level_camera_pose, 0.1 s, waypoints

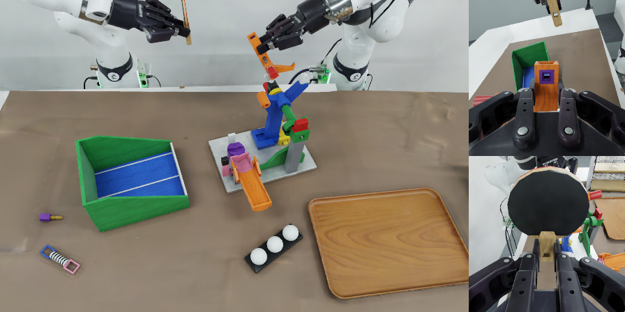R -104 520 722, 87 46 18, 17 6 -98, 18. L 77 569 730, -86 43 -29, -19 26 95, 31. Camera 896, 2 82 58, 100 -2 0
R474630430587546518517506402018 L519642432414543471481526595031

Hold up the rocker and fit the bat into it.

R492619434596521518521485403000 L519642432414543471481525595001
